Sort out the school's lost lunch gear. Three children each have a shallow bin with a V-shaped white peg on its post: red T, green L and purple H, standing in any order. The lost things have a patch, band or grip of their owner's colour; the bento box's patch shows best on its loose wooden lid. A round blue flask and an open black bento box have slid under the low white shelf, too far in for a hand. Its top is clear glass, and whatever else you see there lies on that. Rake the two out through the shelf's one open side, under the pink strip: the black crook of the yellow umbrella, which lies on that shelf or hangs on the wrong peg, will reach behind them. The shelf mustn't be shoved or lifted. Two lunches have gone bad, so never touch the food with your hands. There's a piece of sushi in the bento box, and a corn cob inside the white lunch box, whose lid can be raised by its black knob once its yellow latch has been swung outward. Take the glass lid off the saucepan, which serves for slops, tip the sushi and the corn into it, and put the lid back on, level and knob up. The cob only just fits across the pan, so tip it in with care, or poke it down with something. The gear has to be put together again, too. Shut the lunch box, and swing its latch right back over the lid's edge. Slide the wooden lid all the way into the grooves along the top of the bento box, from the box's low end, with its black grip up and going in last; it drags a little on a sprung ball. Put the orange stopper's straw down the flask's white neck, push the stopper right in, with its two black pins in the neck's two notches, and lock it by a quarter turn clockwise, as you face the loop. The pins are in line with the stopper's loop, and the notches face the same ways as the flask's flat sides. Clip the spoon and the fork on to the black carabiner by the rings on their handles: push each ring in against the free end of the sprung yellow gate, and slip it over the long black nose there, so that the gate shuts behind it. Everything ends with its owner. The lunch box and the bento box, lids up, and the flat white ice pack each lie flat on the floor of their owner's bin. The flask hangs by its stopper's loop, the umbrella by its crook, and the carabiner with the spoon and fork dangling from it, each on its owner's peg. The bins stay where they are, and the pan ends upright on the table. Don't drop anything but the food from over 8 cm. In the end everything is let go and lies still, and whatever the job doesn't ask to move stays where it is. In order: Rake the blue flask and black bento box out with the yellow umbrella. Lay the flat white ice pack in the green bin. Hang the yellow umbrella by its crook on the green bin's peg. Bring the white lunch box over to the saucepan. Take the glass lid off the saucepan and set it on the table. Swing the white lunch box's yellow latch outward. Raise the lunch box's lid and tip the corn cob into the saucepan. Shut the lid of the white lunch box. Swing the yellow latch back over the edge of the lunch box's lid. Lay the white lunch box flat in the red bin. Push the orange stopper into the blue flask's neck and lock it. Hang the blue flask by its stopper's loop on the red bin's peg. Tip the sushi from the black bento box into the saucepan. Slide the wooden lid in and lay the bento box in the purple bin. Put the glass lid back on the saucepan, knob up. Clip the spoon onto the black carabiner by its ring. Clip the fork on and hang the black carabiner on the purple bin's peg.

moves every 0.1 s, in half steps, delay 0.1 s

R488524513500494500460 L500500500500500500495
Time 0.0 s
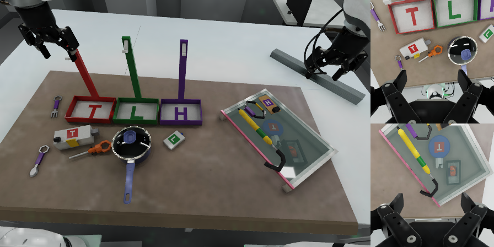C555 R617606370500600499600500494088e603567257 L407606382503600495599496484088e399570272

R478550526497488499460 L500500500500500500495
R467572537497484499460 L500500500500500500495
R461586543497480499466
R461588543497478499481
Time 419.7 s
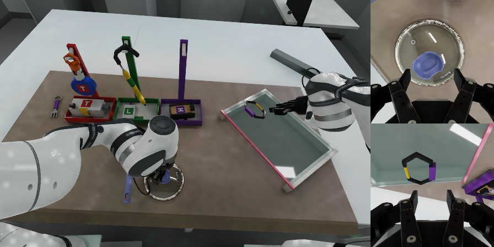C555 R610666390461577551416492447048e603567255 L490693322498600500547501588077e411569255

L503544497
L501540497
L500538500
L500538500
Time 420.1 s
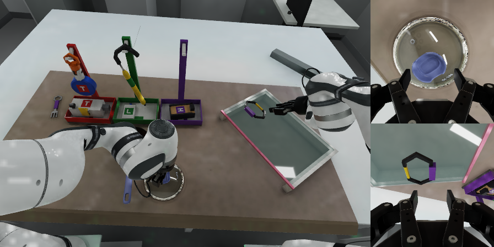C555 R610666390461577551416492447048e603567255 L490697321499600499547501588077e412569257

L498532501
L498532501
L498530501
L498526501
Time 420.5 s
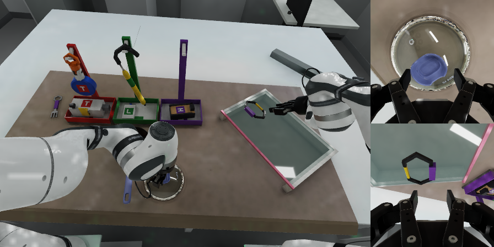C555 R610666390461577551416492447048e603567255 L490700321499600499547501588077e412569260

L498522501
L498520501
L498518501
L498516501
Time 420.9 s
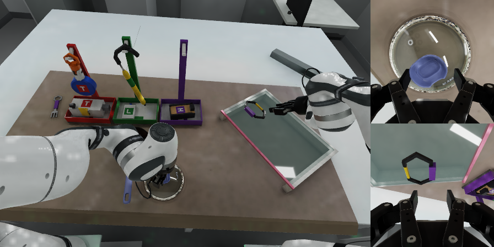C555 R610666390461577551416492447048e603567255 L490701321500600500546500589077e413570261

L498510501
L500504500
hold
hold
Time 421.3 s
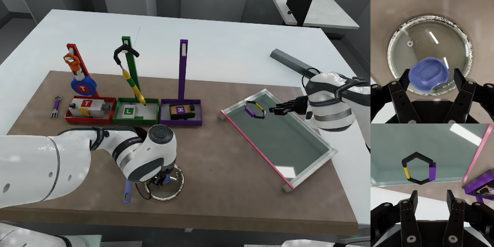C555 R610666390461577551416492447048e603567255 L490703321500600500545500589077e413570261

hold
L500498500500500500460
L500498500500500500460
L500498500500500500460
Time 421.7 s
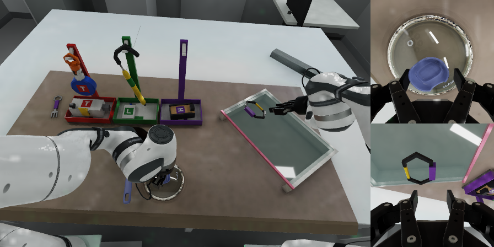C555 R610666390461577551416492447048e603567255 L490703321500600500545500589070e413570261

L501498502500500500460
L501498502500500500460
L501498502500500500460
hold
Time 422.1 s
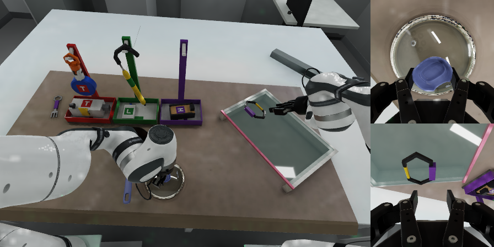C555 R610666390461577551416492447048e603567255 L490703321500600500545500589064e413570261

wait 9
L501498502500500500521
L502500499500500500521
L502500499500500500521
L502500499500500500516
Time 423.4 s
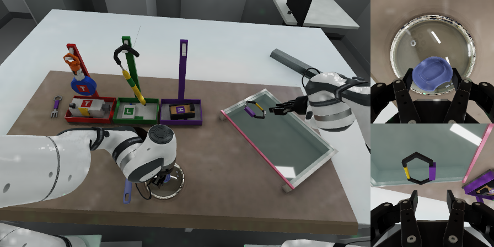C555 R610666390461577551416492447048e603567255 L490703321500600500545500589075e413570261

L497500497500514500500
L493500494500530500500
L493498492498544501500
L490496491498552501500
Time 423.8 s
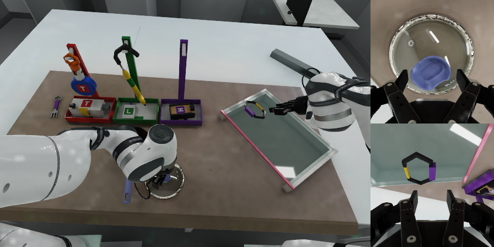C555 R610666390461577551416492447048e603567255 L490703322500600500550499586084e413570262

L490498491498554501500
L491498488498554501500
L493498488498556501500
L493498488498556501500
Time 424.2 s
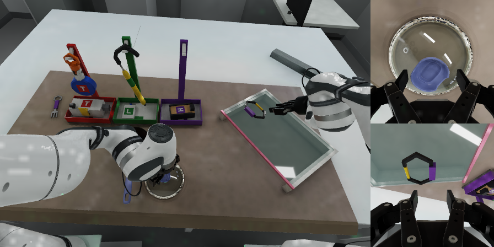C555 R610666390461577551416492447048e603567255 L490703322500600500570499571084e413570262

L493500488498556501500
L491500488499556503500
L491500488499556503500
L491502488499556503500
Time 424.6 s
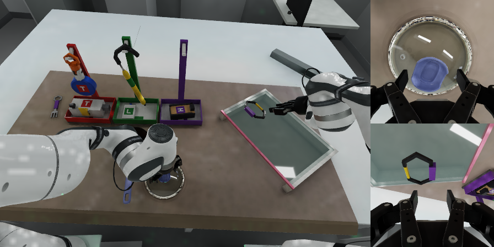C555 R610666390461577551416492447048e603567255 L490703322501600500586499551084e413570262

L492502490499554503500
L492502490499552503500
L492504490498546501500
L492504490498540501500
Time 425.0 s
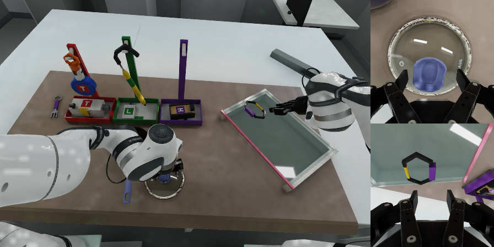C555 R610666390461577551416492447048e603567255 L490702322500600501596500528084e413570262

L492504490498532501500
L491504488498524501500
L493504488498516501500
L493504488498512501500
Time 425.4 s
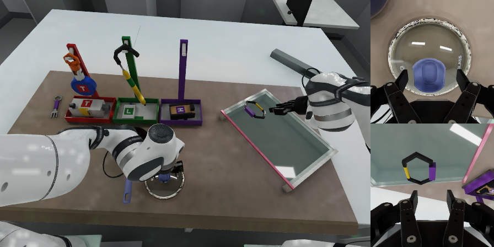C555 R610666390461577551416492447048e603567255 L490702322500600501599500515084e412570262

L491504488498508501500
L492504490498508501500
L492504490498508501500
L492504490
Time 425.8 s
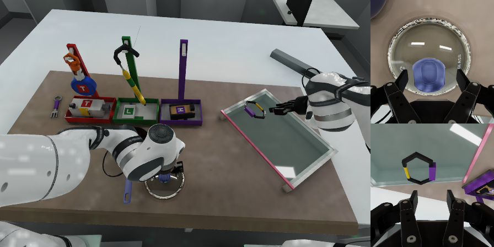C555 R610666390461577551416492447048e603567255 L490702322500600501599500513084e412570262

L492504490
L494502491
L496500495
hold
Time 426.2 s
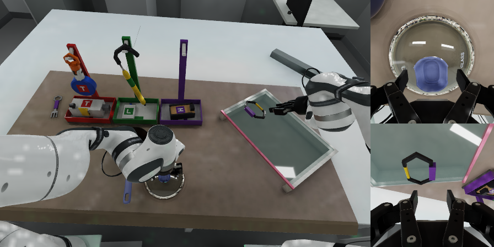C555 R610666390461577551416492447048e603567255 L489703321500600500600500510084e412570262

L499496498
L500496500
L500496500
L500496500
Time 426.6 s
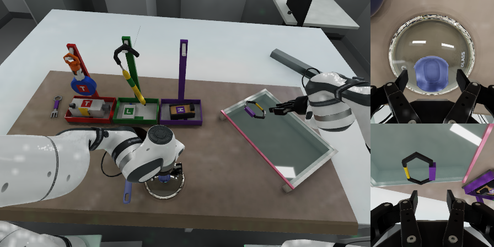C555 R610666390461577551416492447048e603567255 L489703320500600499599500510084e412570262

L500496500
hold
hold
hold
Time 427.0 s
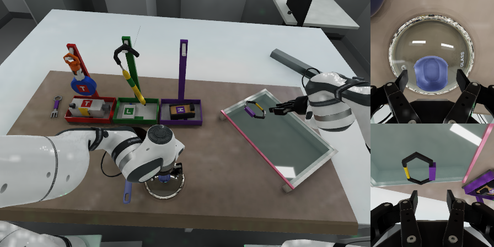C555 R610666390461577551416492447048e603567255 L489703321500600500599500511084e412570261

hold
hold
hold
hold
L500500500500500500460
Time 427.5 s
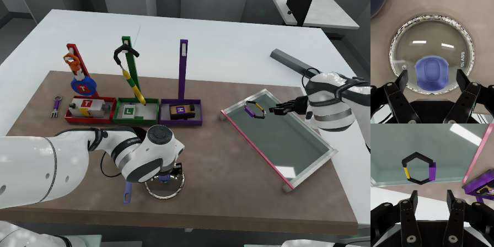C555 R610666390461577551416492447048e603567255 L489703321500600500599500510084e412570261

L500500500500500500460
L500500500500500500460
L500500500500500500460
L500500500500500500460
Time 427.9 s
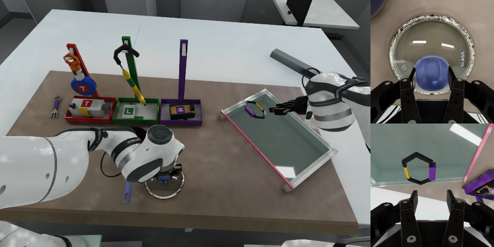C555 R610666390461577551416492447048e603567255 L489703321500600500599500510054e412570261

L500500500500500500460
L500500500500500500460
L500500500500500500460
hold
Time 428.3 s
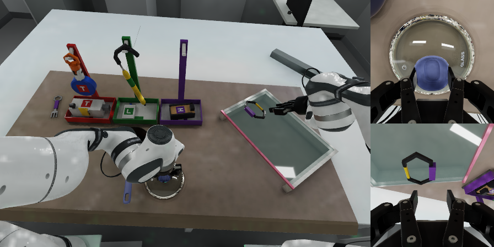C555 R610666390461577551416492447048e603567255 L489703321500600500599500510053e412570260

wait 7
L500460500
L500420500
L501382502
L504354509
L504352511
